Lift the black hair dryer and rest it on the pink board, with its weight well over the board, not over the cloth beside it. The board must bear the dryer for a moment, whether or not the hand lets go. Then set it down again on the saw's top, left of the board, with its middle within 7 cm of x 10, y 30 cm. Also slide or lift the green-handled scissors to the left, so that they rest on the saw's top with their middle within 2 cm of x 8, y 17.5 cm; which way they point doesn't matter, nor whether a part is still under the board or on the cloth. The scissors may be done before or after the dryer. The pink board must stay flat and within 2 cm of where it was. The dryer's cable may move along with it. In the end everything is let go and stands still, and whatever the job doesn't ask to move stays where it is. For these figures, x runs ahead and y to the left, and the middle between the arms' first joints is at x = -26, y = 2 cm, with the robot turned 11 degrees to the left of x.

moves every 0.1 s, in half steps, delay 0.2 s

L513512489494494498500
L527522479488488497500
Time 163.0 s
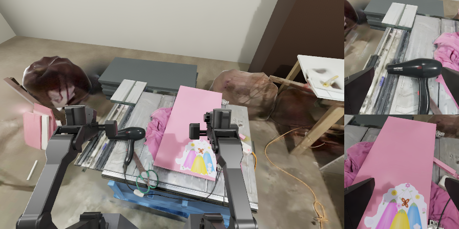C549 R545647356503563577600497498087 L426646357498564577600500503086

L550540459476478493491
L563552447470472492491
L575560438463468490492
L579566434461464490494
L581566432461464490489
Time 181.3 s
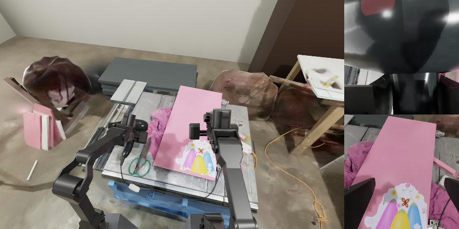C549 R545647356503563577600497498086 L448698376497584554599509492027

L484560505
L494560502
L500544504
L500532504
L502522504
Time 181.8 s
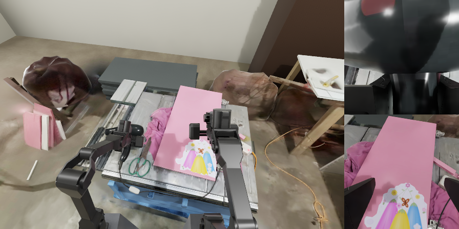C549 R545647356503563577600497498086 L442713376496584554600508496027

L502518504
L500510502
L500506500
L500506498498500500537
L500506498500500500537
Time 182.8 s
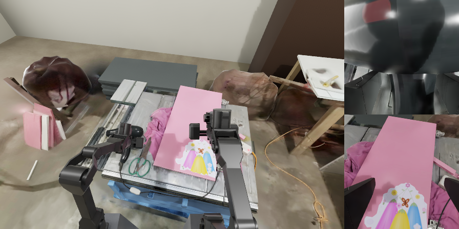C549 R545647356503563577600497498086 L441715378494582558600509498063

L504508496
L506506496
L504506496
L504508496
L506508496
L504508496
L504508496
L504506496
L503488484
L501472472
L502448454
L503426448
L505416440
L505412436
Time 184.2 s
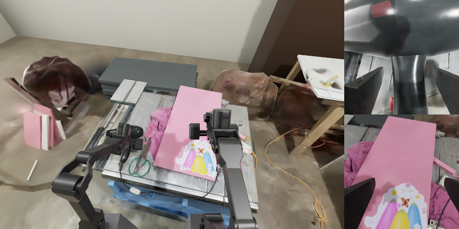C549 R545647356503563577600497498086 L442708371496583556600508496063

L503430448
L504448464
L503476482
L500492494
hold
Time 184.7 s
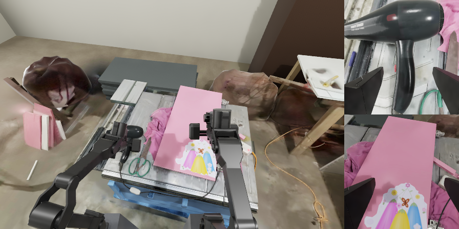C549 R545647356503563577600497498086 L443690359496583556600508496063

hold
hold
hold
hold
hold
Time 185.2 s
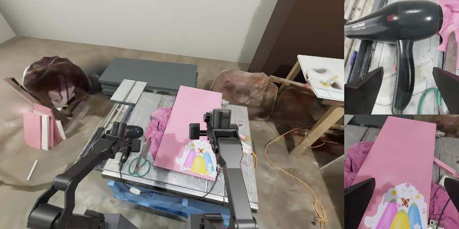C549 R545647356503563577600497498086 L443690359495583556600508496063

hold
hold
hold
hold
hold
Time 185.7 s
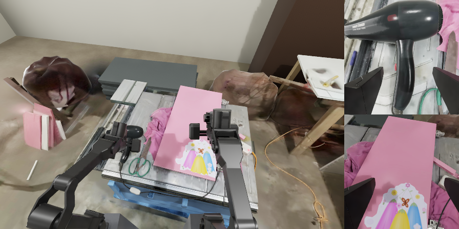C549 R545647356503563577600497498086 L443690359495583556600508496063

hold
hold
hold
hold
hold
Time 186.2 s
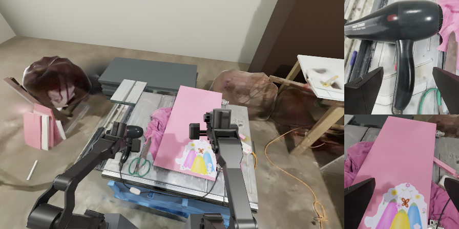C549 R545647356503563577600497498086 L443690359495583556600508496063

done
